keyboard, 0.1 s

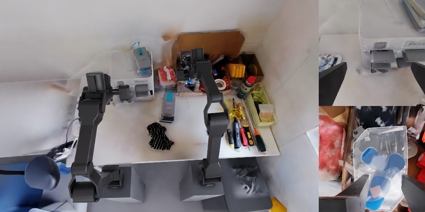R 167 814 660, -5 85 52, 99 -1 11, 35. L -226 663 468, 0 64 77, 100 -2 1, 85. Camera 940, -1 87 50, 100 2 0

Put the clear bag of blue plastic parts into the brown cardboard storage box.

R> a1 f1 w1 x35
